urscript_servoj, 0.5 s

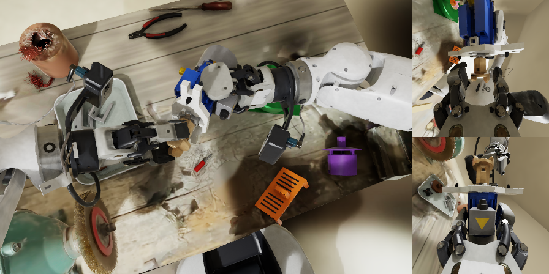R joints 23 -56 -31 -83 -63 13 -44, 494 42 259, 9 99 8, 20 -10 97, 65. L joints -56 -54 67 -85 -116 -18 -72, 439 105 284, -6 -94 -34, 0 -34 94, 55. Camera 344 107 703, 19 -11 -98, -31 -95 4
servoj([0.4053, -0.9737, -0.5348, -1.4539, -1.1070, 0.2277, -0.7722]) # right
rq_move(116) # right
servoj([-0.9859, -0.9368, 1.1692, -1.4782, -2.0169, -0.3162, -1.2491]) # left
rq_move(139) # left

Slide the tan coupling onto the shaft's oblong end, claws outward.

servoj([0.4069, -0.9701, -0.5357, -1.4543, -1.1083, 0.2287, -0.7693]) # right
rq_move(204) # right
servoj([-1.0092, -0.8939, 1.1914, -1.4400, -1.9907, -0.3049, -1.3235]) # left
rq_move(131) # left
